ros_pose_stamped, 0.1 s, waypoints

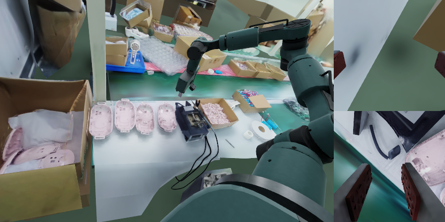R 573 -646 127, -1 -11 -99, -28 95 -11, 27. L 511 397 -186, 55 -1 -84, -1 -100 0, 86. Base. Head -47 55. Camera 290 -37 641, 33 -62 -72, -68 -68 28
right_pose: {position: {x: 0.5726, y: -0.6463, z: 0.1268}, orientation: {x: 0.140, y: -0.989, z: 0.056, w: 0.014}}
right_gripper: {position: 0.0267}
left_pose: {position: {x: 0.5110, y: 0.3972, z: -0.1864}, orientation: {x: 0.958, y: -0.006, z: 0.285, w: 0.003}}
left_gripper: {position: 0.0860}
base: {forward: 0.0000, left: 0.0000, turn_left: 0.000}
head: {pan: -0.823, tilt: 0.963}

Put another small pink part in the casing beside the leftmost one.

right_pose: {position: {x: 0.4619, y: -0.8071, z: 0.1570}, orientation: {x: -0.180, y: -0.984, z: 0.012, w: 0.000}}
right_gripper: {position: 0.0263}
left_pose: {position: {x: 0.5115, y: 0.3967, z: -0.1865}, orientation: {x: 0.958, y: -0.007, z: 0.285, w: 0.002}}
base: {forward: 0.0000, left: 0.0000, turn_left: -0.004}
head: {pan: -0.819, tilt: 0.963}
